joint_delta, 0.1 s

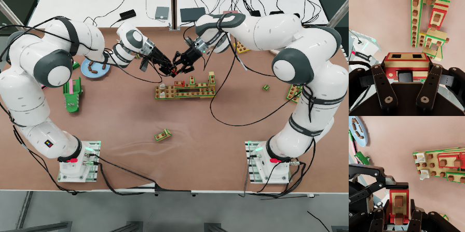R joints 37 20 0 -112 66 124 1, 414 -7 210, -30 72 -63, -28 -69 -67, 38. L joints -38 21 0 -113 -68 128 -91, 411 -5 198, -28 -70 -66, 93 -1 -38, 64. Camera -268 -27 1087, 42 2 -91, 0 -100 -2

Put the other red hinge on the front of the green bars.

R499504499505503498495462 L501500499500501501500460
